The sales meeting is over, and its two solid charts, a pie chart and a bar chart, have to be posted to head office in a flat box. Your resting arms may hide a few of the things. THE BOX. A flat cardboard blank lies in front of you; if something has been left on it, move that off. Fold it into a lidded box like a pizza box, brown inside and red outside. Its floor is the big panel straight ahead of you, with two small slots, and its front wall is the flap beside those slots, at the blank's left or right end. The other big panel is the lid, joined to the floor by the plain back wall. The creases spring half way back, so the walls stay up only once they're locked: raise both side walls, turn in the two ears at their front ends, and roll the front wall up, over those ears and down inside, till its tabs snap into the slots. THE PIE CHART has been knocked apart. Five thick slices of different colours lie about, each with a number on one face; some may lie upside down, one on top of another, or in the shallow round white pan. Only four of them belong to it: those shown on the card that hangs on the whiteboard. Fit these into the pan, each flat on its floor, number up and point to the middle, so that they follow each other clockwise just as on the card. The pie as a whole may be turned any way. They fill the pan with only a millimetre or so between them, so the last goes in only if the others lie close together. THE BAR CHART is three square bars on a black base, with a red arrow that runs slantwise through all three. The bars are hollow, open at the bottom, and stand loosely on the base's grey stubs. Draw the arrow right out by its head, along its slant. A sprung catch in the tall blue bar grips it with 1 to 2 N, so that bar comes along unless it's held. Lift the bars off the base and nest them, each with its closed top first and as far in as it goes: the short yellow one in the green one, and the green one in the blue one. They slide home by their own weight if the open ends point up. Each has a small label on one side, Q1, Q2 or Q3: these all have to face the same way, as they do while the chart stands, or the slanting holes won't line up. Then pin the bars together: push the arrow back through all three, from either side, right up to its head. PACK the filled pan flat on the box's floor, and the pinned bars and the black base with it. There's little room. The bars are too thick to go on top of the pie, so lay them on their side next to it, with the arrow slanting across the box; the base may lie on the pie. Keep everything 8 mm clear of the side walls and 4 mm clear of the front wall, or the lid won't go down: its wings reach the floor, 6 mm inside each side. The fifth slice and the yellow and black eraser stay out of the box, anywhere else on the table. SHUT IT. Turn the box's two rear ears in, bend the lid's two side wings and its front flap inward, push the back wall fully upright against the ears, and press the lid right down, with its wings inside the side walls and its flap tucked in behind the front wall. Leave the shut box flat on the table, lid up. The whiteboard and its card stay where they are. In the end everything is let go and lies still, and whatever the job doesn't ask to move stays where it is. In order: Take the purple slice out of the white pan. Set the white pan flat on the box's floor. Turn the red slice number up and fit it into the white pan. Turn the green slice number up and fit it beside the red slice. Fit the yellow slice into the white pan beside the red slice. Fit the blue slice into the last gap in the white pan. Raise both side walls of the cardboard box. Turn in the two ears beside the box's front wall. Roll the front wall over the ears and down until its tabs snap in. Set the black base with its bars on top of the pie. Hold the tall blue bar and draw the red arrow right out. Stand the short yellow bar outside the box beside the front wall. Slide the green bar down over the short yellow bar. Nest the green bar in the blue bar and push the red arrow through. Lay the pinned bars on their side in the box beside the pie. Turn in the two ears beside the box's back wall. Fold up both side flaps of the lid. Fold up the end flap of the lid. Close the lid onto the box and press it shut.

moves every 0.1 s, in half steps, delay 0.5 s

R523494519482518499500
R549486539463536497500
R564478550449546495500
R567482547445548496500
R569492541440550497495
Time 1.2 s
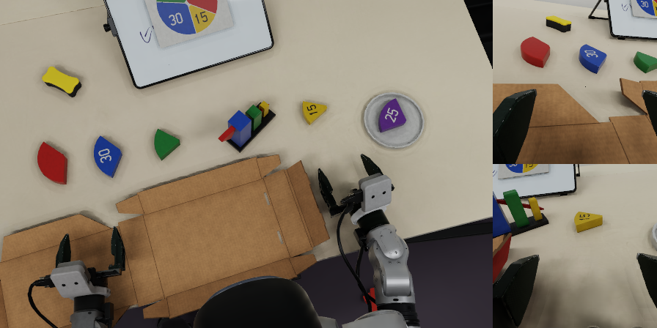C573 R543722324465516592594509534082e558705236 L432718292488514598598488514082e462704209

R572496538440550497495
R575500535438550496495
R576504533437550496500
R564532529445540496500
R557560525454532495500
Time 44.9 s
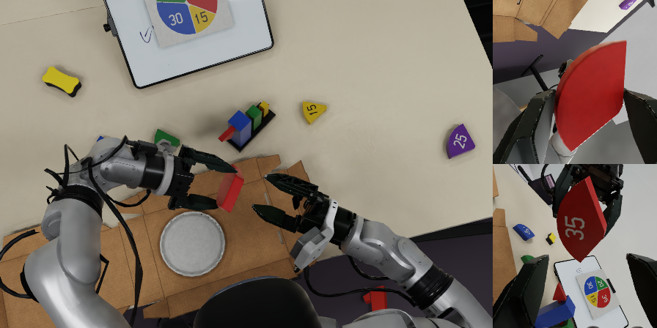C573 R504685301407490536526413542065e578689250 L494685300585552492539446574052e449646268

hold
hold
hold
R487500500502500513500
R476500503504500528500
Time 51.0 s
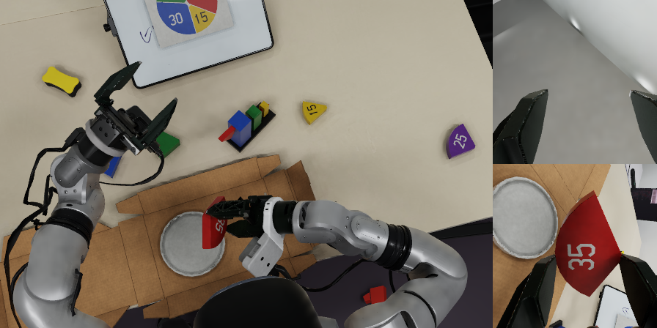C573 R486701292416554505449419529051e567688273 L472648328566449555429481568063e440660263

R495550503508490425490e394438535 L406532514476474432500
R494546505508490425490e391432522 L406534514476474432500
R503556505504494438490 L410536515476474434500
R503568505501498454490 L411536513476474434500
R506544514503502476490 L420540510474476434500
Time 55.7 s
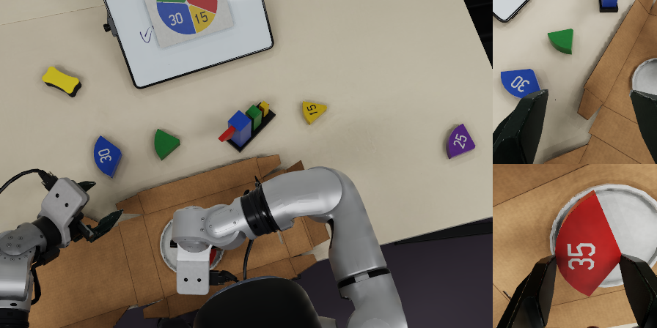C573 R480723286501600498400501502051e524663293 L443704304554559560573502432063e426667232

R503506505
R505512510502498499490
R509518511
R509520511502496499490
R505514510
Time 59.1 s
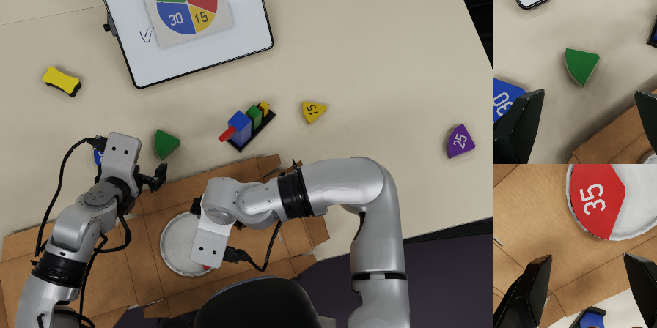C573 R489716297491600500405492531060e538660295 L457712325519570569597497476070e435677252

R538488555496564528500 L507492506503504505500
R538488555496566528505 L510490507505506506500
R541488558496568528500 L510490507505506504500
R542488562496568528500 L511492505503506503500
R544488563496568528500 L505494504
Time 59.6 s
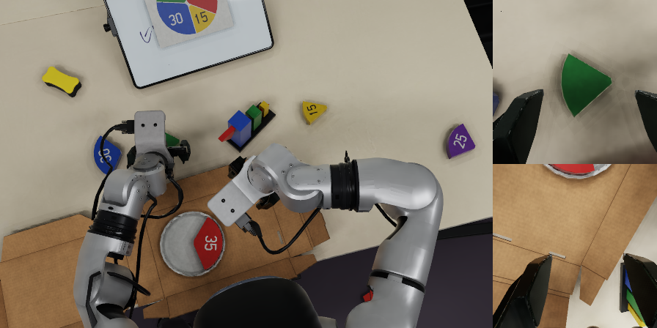C573 R500712309474596505436479574060e553661293 L461723333499579562600499503071e450680266

R544486563498570529500 L504498501
R546486564498570529500
R546486564498570529505
R548488564498570529505
R548496564496570528500
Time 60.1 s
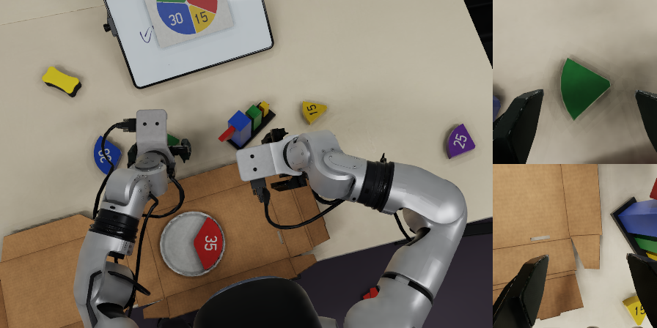C573 R510712321462591517484475596065e561665289 L461722334499578563600501501071e450680266

R548504562496568528500
R550516563496568528500
R552526563498570529500e480548496
R552534563498570527500e473546498
R558536565499570525500
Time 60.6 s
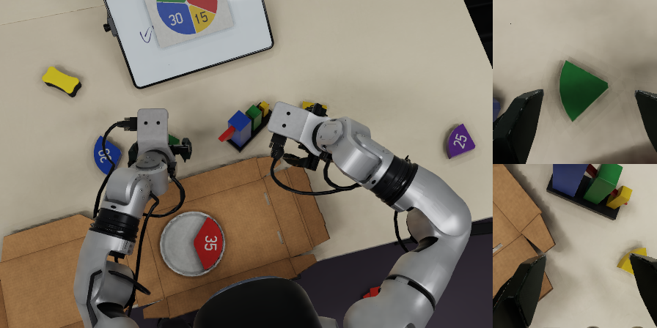C573 R521713334460584536539480590070e564671286 L462722334499578563600501501071e450680266

R547518547500546513500
R526504524502522507500
R509492511504506501500
R498488508
R499490504
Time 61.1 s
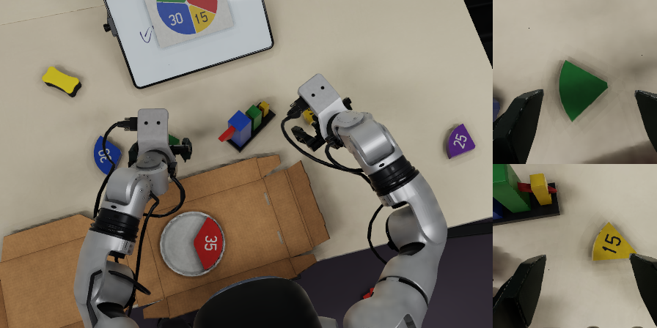C573 R530721346466579551581497559070e561680285 L462722334499578563600501500071e450680266

R499490504
R497492503
R498494501
R499494502
R499496502
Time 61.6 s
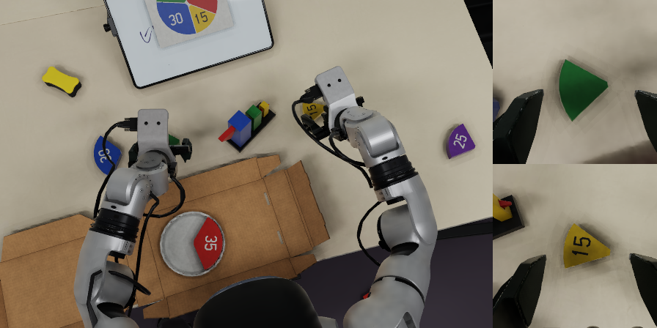C573 R535723350471578556589501545070e558682286 L462722334499578563600501500071e450680266

hold
hold
hold
L498512508500498500500
L496524513
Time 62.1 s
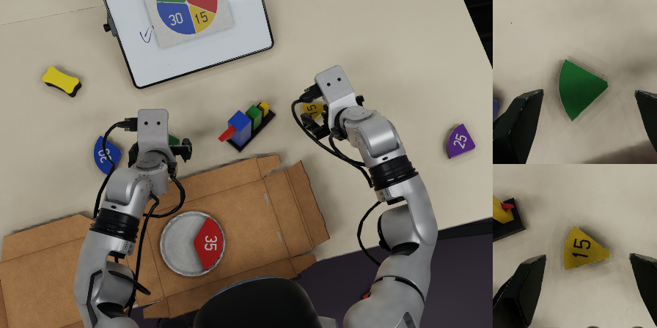C573 R534723350471577557589500545070e559681286 L462722334499578563600501500071e450680266

L491528516500496500500
L489512516
L492510512
L495510509
L495512509
L495506509
L494506507
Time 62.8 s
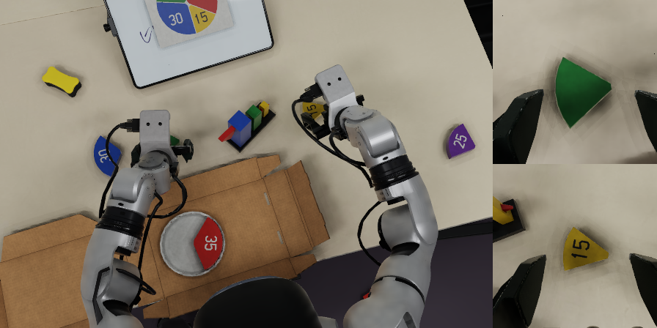C573 R535722351471577557589500545070e559681286 L462727335499578562600500501071e452680267

L496508505
L498508506
L497506503501498502467
L495502503501498502467
L497500503501498502480
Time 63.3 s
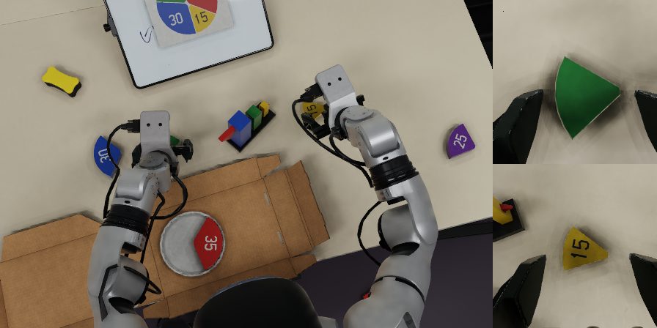C573 R535722351471577557589500545070e559681286 L461730336499578562600500502071e455681268

L498500501500500500491
L496500501499500502491
L496500499499500502491
L496500499
hold
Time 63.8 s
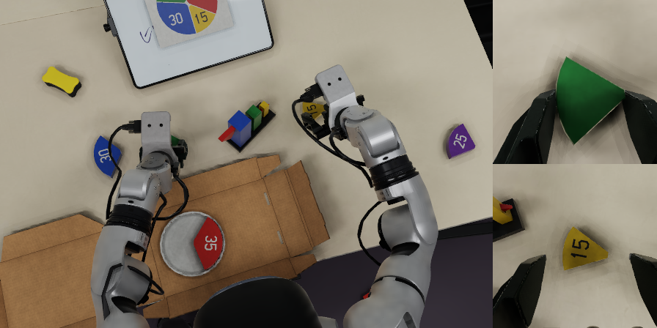C573 R535722351471577557589500545070e559681286 L462731337499578563600500502049e456681268

hold
hold
hold
L504466495500504500490
L509434490500508500490
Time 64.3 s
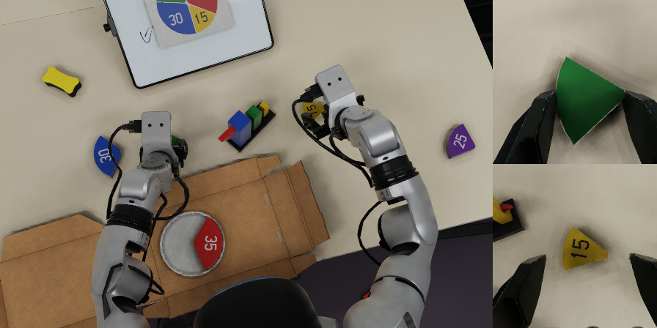C573 R535722351471577557589500545070e559681286 L462731337498578563600500502049e455681268

L546428466501532496490
L582440441500554494490
L602462422502570494490
L610480411500576494490
L609490407500578494490
L607494405500578494490
L603494405501578496490
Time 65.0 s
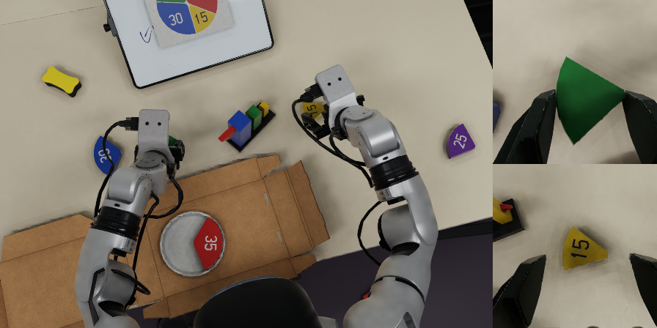C573 R535722351471577557589500545070e559681286 L463723333502578562600504492049e450679266

L601496405501578496490
L590516414501572496490
L583534424503564497490
L550542457503540497490
L529542479503520497490
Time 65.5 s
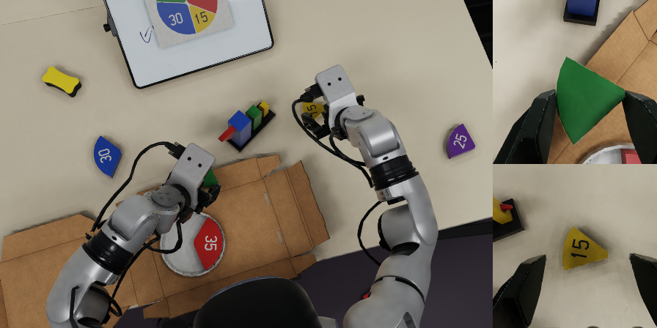C573 R535722351471577557589500545070e559681286 L484720314536578550580501440048e442680260

L509534497
L508526502
L507512504
L507504504
L505498504
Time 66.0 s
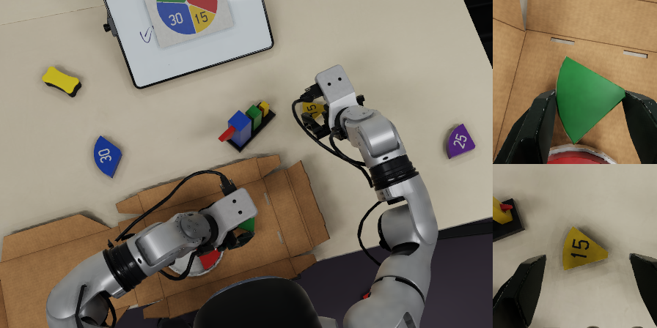C573 R535722351471577557589500545070e559681286 L500726298555578529546500411048e442680259

L506496502
L506496502
L506496502
L505496504
L503496505
